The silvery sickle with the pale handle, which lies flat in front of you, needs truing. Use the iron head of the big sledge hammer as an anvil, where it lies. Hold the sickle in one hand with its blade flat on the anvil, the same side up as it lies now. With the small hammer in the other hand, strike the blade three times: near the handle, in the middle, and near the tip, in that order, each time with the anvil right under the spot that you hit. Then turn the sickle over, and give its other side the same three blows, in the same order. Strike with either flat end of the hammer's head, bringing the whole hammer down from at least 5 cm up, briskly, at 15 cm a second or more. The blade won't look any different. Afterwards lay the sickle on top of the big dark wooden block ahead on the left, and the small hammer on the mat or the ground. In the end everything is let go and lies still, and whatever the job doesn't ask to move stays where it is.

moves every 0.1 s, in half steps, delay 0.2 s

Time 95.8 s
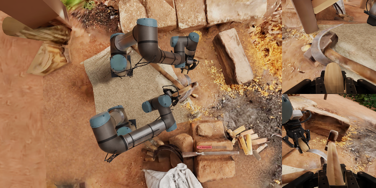C591 R570950245572565525552474419034 L587988287491568427401500512038

R506490504 L501496502
R504494500
hold
hold
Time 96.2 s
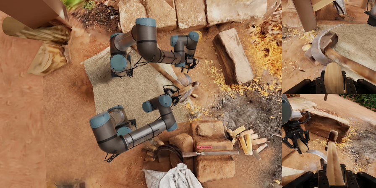C591 R571949246572564526552474419034 L587987287492568427401500511038

hold
hold
hold
R497504499
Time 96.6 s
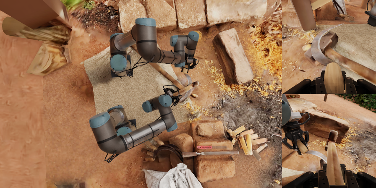C591 R571948246573564526552474419034 L587987287492568427401500511038

R497504499
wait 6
L501530502497500499490
L502584504492498497490
L501610506489498496490
L498596505491498495490
